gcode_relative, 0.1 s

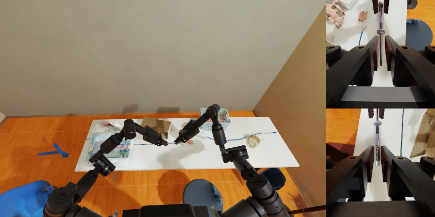R 463 -110 219, -4 51 -86, 100 10 1, 11. L 453 -28 221, 6 -60 -80, -100 -9 0, 10. Camera -77 13 1198, 67 -3 -75, -4 -100 0

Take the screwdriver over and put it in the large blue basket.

T1 G91 G1 X0.0 Y0.0 Z0.0 A0.0 B0.0 C0.0 S0.0
T2 G91 G1 X0.0 Y0.0 Z0.0 A0.0 B0.0 C0.0 S0.0
